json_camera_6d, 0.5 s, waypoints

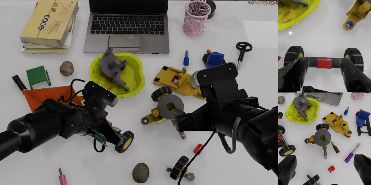R 129 31 586, -22 -12 97, 95 -27 18, 89. L -86 84 735, 31 16 94, 79 51 -34, 49. Camera 726, 0 -56 -83
{"right": {"position": [0.129, 0.031, 0.586], "rotation": [-0.237, -0.957, -0.168, 0.947, -0.266, 0.181], "gripper": 0.089}, "left": {"position": [-0.086, 0.084, 0.735], "rotation": [0.533, -0.846, -0.030, 0.789, 0.509, -0.343], "gripper": 0.049}}

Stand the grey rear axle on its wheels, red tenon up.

{"right": {"position": [0.129, 0.031, 0.586], "rotation": [-0.236, -0.957, -0.167, 0.947, -0.265, 0.180], "gripper": 0.089}, "left": {"position": [-0.085, 0.085, 0.739], "rotation": [0.528, -0.849, -0.022, 0.793, 0.503, -0.344], "gripper": 0.000}}
